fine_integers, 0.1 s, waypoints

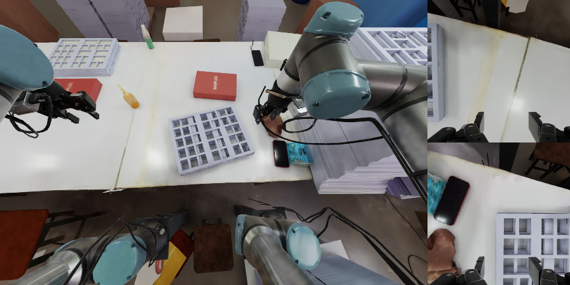R 431 -226 1012, 0 0 -100, -24 97 0, 59. L 441 428 1046, -1 0 -100, -23 97 1, 60. Camera 167 7 1436, 38 -5 -92, -6 -100 3
43075,-22566,101197,3836,-31155,63,5931,44138,42814,104612,3663,-31102,-63,6029

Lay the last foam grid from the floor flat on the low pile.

42928,-22971,101508,3832,-31151,83,5954,44107,42850,104650,3662,-31103,-63,5992
